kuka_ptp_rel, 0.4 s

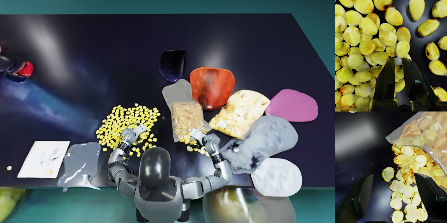R joints -41 -61 11 -10 15 51 71, 297 -176 110, 26 51 -82, 88 -47 -1, 59. L joints -58 45 -33 12 0 67 -61, 338 168 29, 23 -27 -94, -76 -65 0, 12. Camera -124 -47 1127, 53 3 -85, 5 -100 -1

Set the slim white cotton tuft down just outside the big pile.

R: GRIP(60.2)
L: PTP_REL {A1 -0.23, A2 -0.21, A3 -0.17, A4 0.34, A5 0.16, A6 0.02, A7 0.03}
L: GRIP(0.7)
